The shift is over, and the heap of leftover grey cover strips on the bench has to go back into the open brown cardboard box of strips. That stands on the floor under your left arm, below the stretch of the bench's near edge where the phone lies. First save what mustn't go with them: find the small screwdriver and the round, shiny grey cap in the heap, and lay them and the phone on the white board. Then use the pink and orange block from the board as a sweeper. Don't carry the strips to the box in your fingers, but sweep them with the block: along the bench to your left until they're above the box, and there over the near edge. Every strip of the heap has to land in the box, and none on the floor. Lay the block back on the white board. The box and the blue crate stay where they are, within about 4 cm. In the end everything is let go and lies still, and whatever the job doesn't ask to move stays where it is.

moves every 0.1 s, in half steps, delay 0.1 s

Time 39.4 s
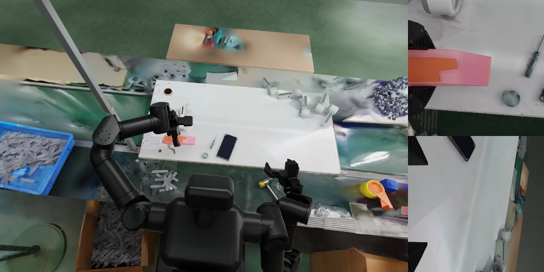C562 R601782366490556582599495516108e581773241 L468794396510600501505500400049e407699345

L520500438500454498490
L520500434500452498490
L522498436500450498490
L518498436500448500490
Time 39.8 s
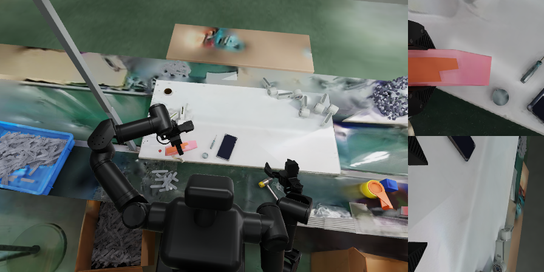C562 R601782366490556582599495516108e581773241 L471795384509599504537500407049e404704344

L516500432500442500490e476488482
L515498424500434502490e465478471
L505500421498430504490e457486466
L500506418497430506490e454500462
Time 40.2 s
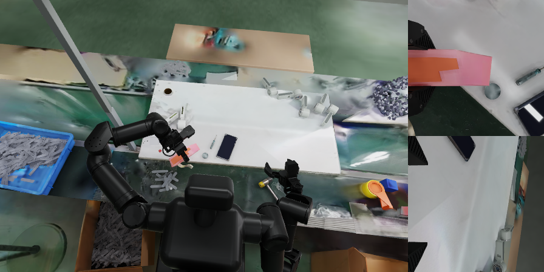C562 R601782366490556582599495516108e581773241 L477794372510599508567499425049e400706341

L502510419496442504490
L513506424500450500490
L517504426500450498490
L517508420498452498490
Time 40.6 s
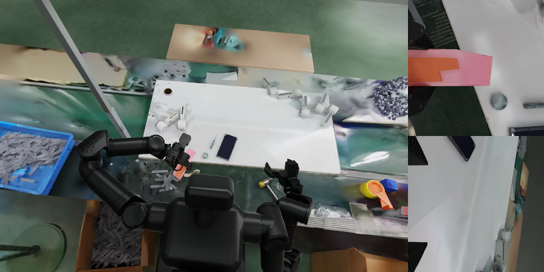C562 R601782366490556582599495516108e581773241 L478795359504599511593501462049e393708335

L517512424498452500490
L514538432498466500490
L515560440498480498490e526528524
L504564461496490500490e524516520
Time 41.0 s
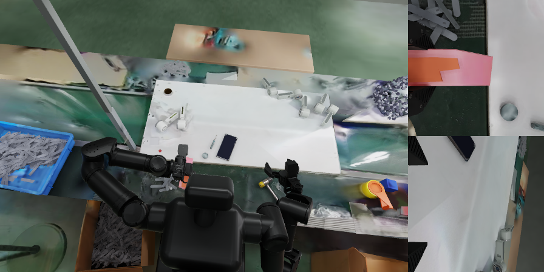C562 R601782366490556582599495516108e581773241 L481800346501599512600500492049e393714335

L498554480
L498538498
L498528498
L500514500
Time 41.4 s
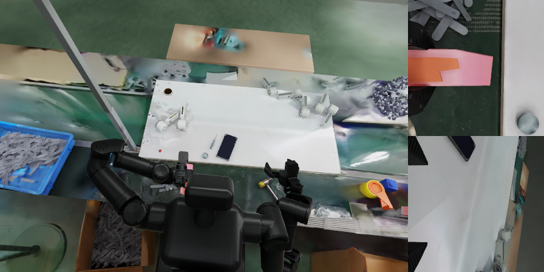C562 R601782366490556582599495516108e581773241 L482809343500599511600500494049e397717338

L500506500
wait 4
L500502500
L492504501
L484504501
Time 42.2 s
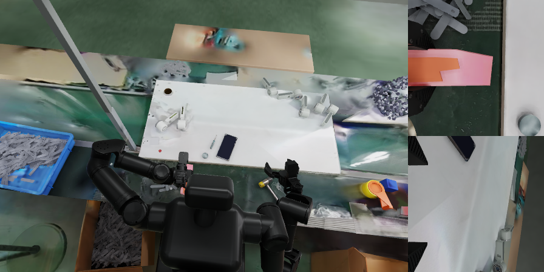C562 R601782366490556582599495516108e581773241 L482811343501599511600500494049e396718337

L464504501
L446504501
L430504501
L422504499
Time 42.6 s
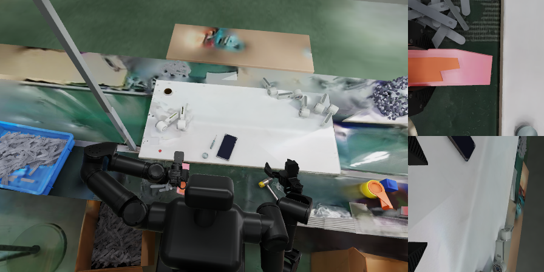C562 R601782366490556582599495516108e581773241 L475811344502599512600499493049e390717331

L444504499
L444502499
L432502502
L446504503
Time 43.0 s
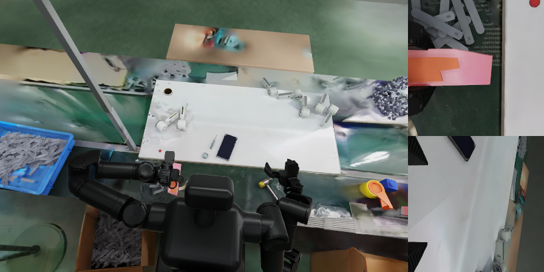C562 R601782366490556582599495516108e581773241 L465811344501599511600499493048e382715319

L446504505
L430504505
L442504505
L442504505
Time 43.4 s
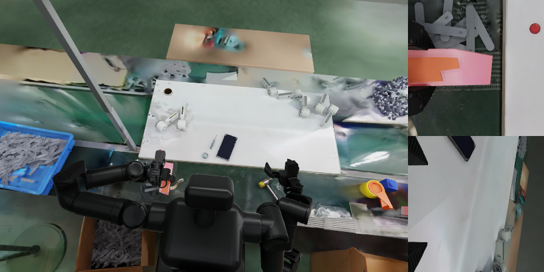C562 R601782366490556582599495516108e581773241 L452811345502599511600499493048e375716303

L428502505
L440502506
L442502507
L430502507
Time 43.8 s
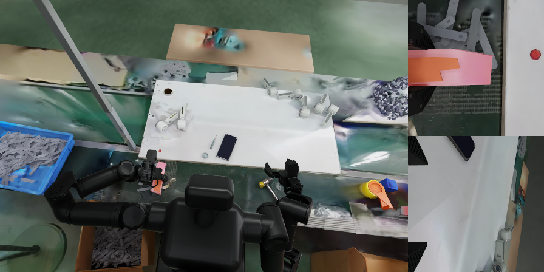C562 R601782366490556582599495516108e581773241 L441810345501599511600499493048e372718292

L442502507
L442504507
L430504505
L438504506
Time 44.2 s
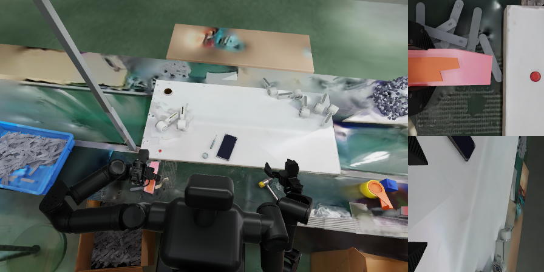C562 R601782366490556582599495516108e581773241 L431810346502599511600499493048e372719284

L443502509498488502490
L435502510498482502490
L423502515500470502490e504516461
L425502513500464502490e506516461
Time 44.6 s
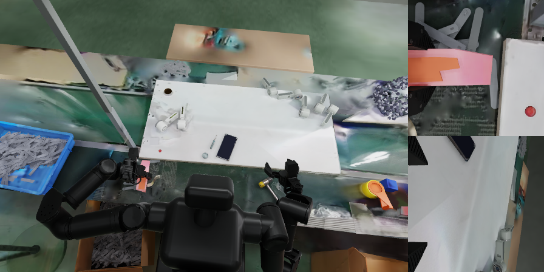C562 R601782366490556582599495516108e581773241 L419810348501599510600499502048e372721277

L427502511500462502490
L424504505500460502490
L422504499500460502490
L421504493498460502490
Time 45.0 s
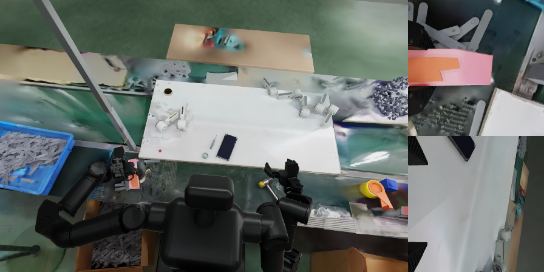C562 R601782366490556582599495516108e581773241 L405810350498599511596499529048e373723269

L422504487498460502490
L424506483498462502490
L426506477498462502490
L425506471498460502490
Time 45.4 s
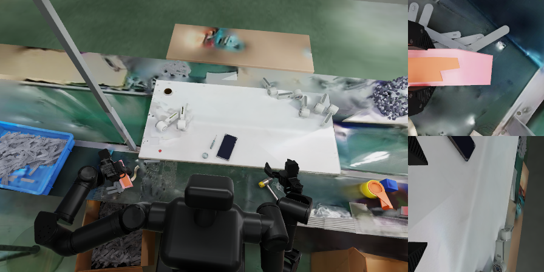C562 R601782366490556582599495516108e581773241 L391810349495599510585499553048e375725262

L428506463498460500490
L430506458498460500490
L431506452496460502490
L435506450496460502490
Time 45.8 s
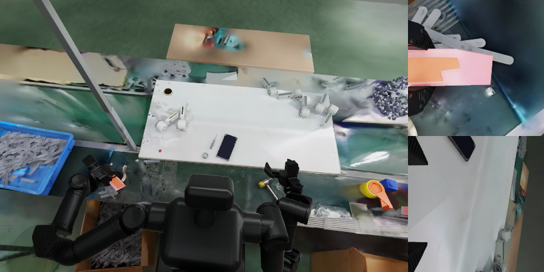C562 R601782366490556582599495516108e581773241 L378810344493599509566498575048e378726254

L441506445496460500490
L442506441496462500490e518486458
L448506437498462500490e518482458
L454506436496464500490
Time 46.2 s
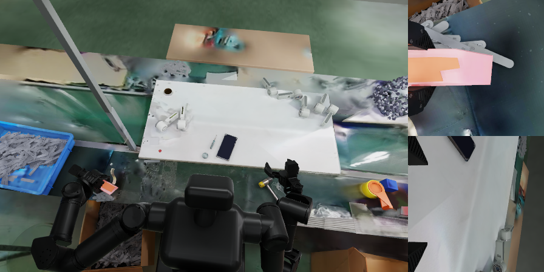C562 R601782366490556582599495516108e581773241 L366810335491599506544498590048e382726246

L474506454496476500490
L480506462496482500490
L482504459498482500490
L484504459498482500490e508478481
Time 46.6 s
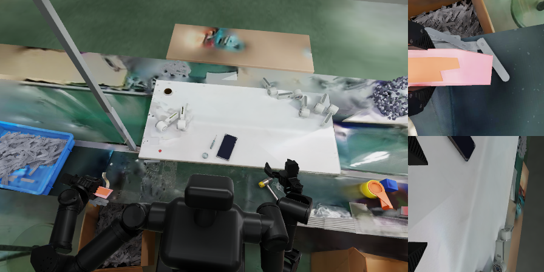C562 R601782366490556582599495516108e581773241 L360810327490599505527498596048e385725240

L489504469496486500490e501474490
L491504473494490501490
L494502478496492498490
L496504478498492498490
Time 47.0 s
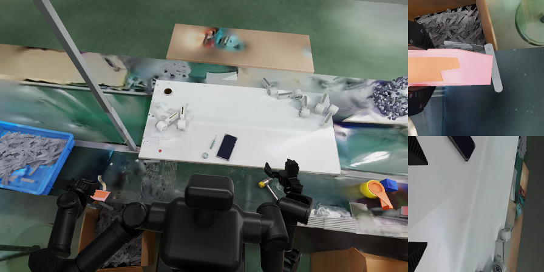C562 R601782366490556582599495516108e581773241 L358810323489599503518499598048e386722238

L494504480498492500490
L496504482498494500490e501482494
L499504486e498480498
L499504484498496498490
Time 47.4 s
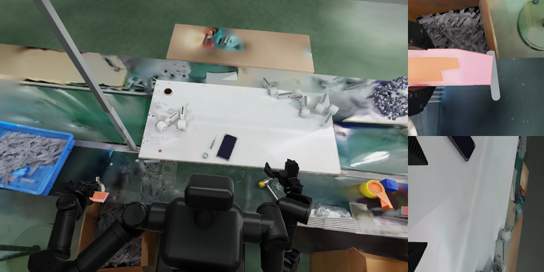C562 R601782366490556582599495516108e581773241 L357811321489599503514499599048e387721237

L497506484498494498490
L497504486
L499504488
L499506490
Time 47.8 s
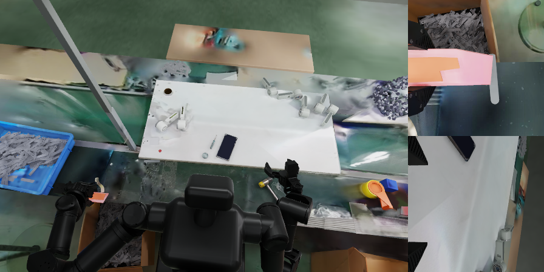C562 R601782366490556582599495516108e581773241 L356811320490599502512499599048e387720236

L499506490
L500500500500500500490
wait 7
L500488498500506500490
L500474498500510500490
L518452504500524500490
L539436510500536502490
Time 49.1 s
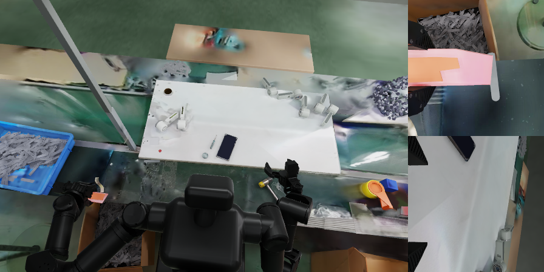C562 R601782366490556582599495516108e581773241 L357807320490599503518499598048e387718236

L581456527500546502490
L612484536500552502490e489472513
L632498540500558500490e480478524
L630498536498558500490
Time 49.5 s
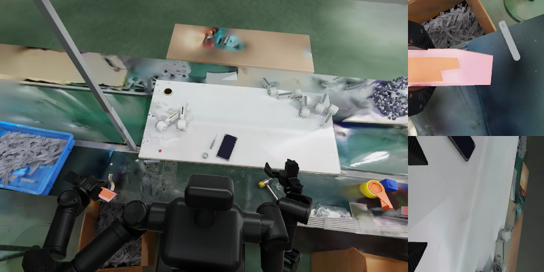C562 R601782366490556582599495516108e581773241 L374800325490599506549499587048e386714237

L630498538500556498490
L632500538500556498490
L630500536500556500490
L630500536500556500490
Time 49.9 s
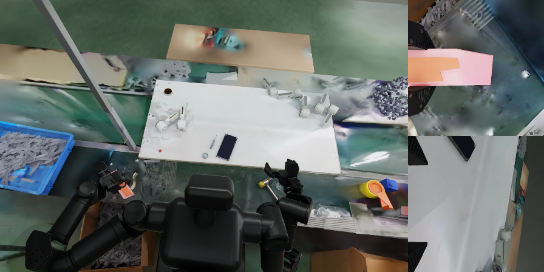C562 R601782366490556582599495516108e581773241 L400800333494599509579499561048e380713247

L630500536500556500490
L630498538500558500490
L630498538500556500490
L628498536500556502490
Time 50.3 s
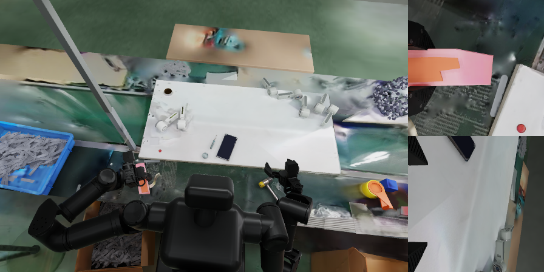C562 R601782366490556582599495516108e581773241 L423801340497599511596499529048e373715266

L618510533500550500490
L605522530500542500490
L560538518500522502490
L524548504500506500490
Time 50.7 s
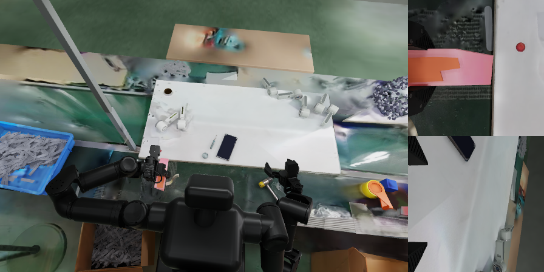C562 R601782366490556582599495516108e581773241 L449803348501599512600500493048e373716299

L502542498
L500528496
L498512498
L500504498
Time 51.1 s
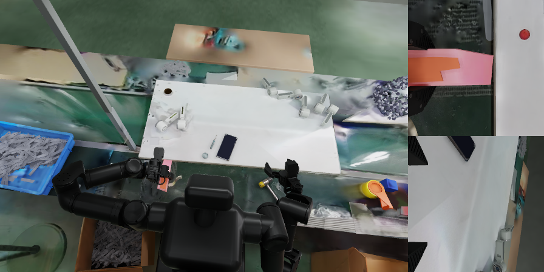C562 R601782366490556582599495516108e581773241 L451810349501599512600500491048e375717304

hold
hold
L494502501
L488502505
L479502508
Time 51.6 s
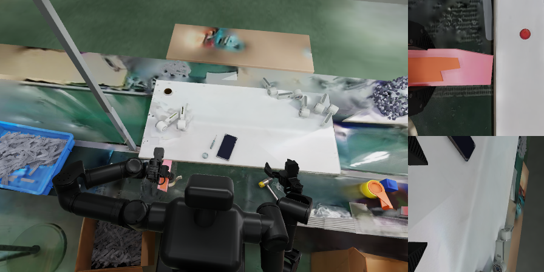C562 R601782366490556582599495516108e581773241 L451811349502599511600499491048e375717304

L469502511
L453502510
L441502510
L433500510
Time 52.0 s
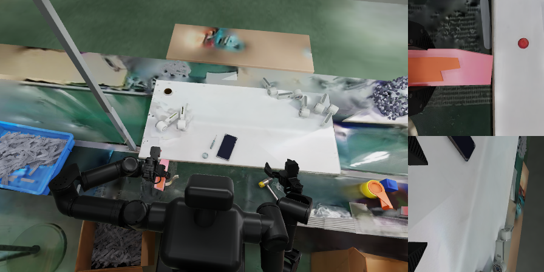C562 R601782366490556582599495516108e581773241 L445811350502599511600499490048e374716299

L428500509
L427500509
L427500509
L427500509
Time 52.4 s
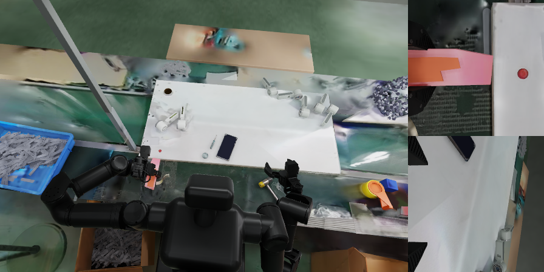C562 R601782366490556582599495516108e581773241 L432811351502599511600499491048e372716290

L427500509
L427502509
L426502507
L450500505
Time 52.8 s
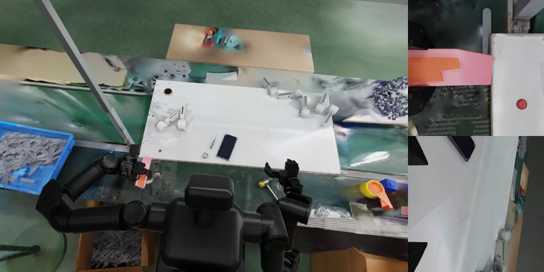C562 R601782366490556582599495516108e581773241 L419811353503599511600498490048e371715284

L454500502
L456500502
L452502504
L470502503
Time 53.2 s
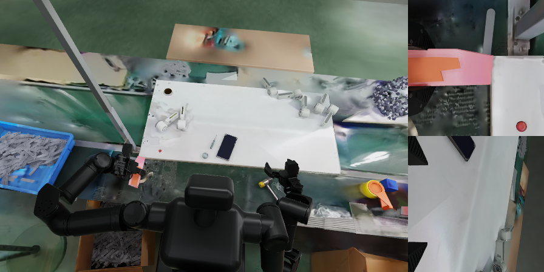C562 R601782366490556582599495516108e581773241 L410811354502599511600499491048e371715281

L472502501
L472500499
L470500501
L476502500
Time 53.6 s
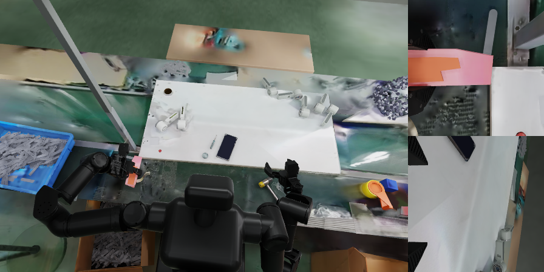C562 R601782366490556582599495516108e581773241 L406811354502599512600499491048e371715280

L480502500
L482502500
L480502500
L480502498
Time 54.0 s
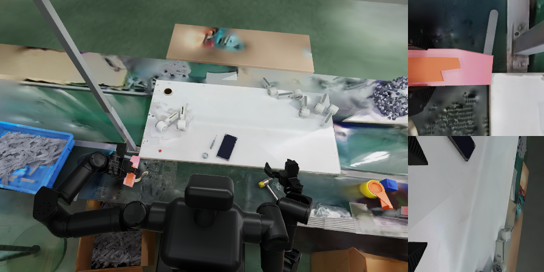C562 R601782366490556582599495516108e581773241 L404811355502599512600499491048e371715280

L480502498
L486502497
L490500499
L492502499
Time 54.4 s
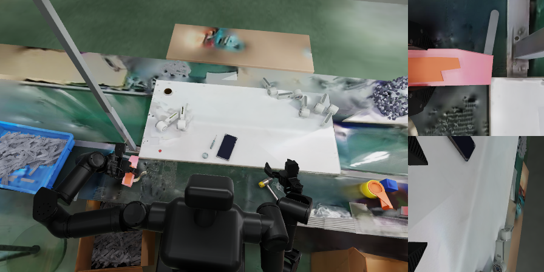C562 R601782366490556582599495516108e581773241 L402811355502599512600499491048e371715280

L494502499
L500500500
hold
hold
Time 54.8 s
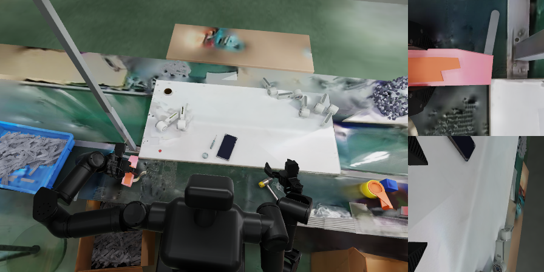C562 R601782366490556582599495516108e581773241 L401811355501599512600500491048e371715280

hold
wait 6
L494502501
L488504503
L473504513500498498490
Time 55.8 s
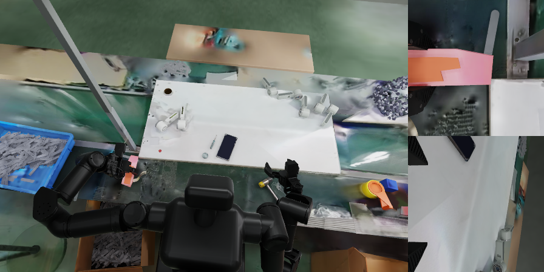C562 R601782366490556582599495516108e581773241 L401811355502599511600499491048e371715280

L460500524500496500490
L447498531500492504490
L446498529500492504490
L468498519
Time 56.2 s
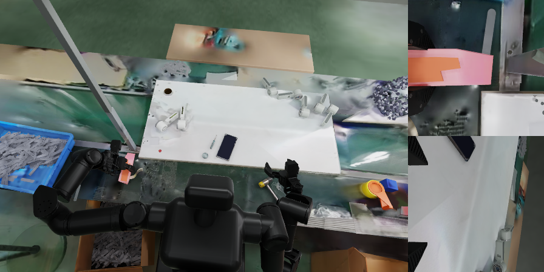C562 R601782366490556582599495516108e581773241 L395810359502599511600499494048e371715282

L471500511500490500490
L471500509500486500490
L467500507500486502490
L480502504500492500490
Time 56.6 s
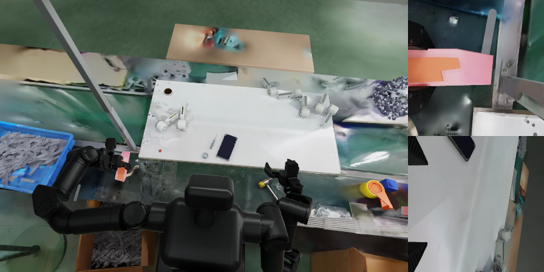C562 R601782366490556582599495516108e581773241 L390810362501599511600499501048e371715284

L482502504500492500490
L480502502500492500490
L480504502500492502490
L480502502500494502490
